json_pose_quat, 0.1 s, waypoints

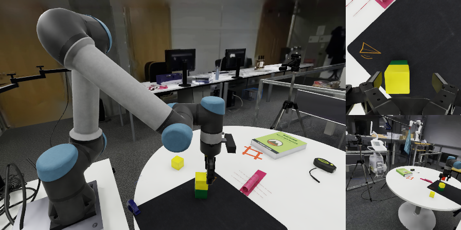R 481 -182 131, 0 0 -100, -59 -80 0, 85. Camera 127 -581 590, 43 83 -37, 88 -47 -3
{"arm": {"position": [0.481, -0.182, 0.131], "rotation": [0.000, -0.950, 0.313, 0.001], "gripper": 0.085}}

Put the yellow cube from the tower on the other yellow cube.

{"arm": {"position": [0.471, -0.151, 0.127], "rotation": [0.000, -0.956, 0.294, 0.000]}}
